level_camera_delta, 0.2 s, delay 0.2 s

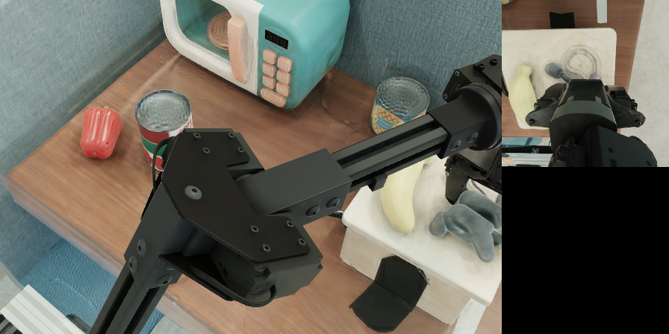R 220 476 287, 0 100 -1, 82 -1 -58, 49. Camera 597, 0 82 57, 100 0 0

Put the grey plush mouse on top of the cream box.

R496470503500500501501
